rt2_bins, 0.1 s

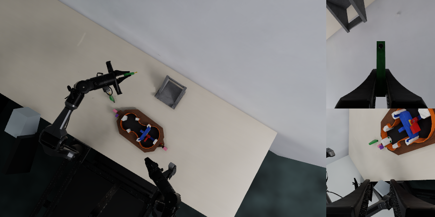R 202 -104 263, 28 80 -53, -53 -34 -78, 29. L 525 200 319, 73 -53 -44, 64 75 17, 11. Camera 399 -84 1314, 7 5 -100, 50 -86 -1

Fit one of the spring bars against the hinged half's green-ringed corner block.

0 128 129 128 130 133 126 179 123 124 130 129 127 125 255
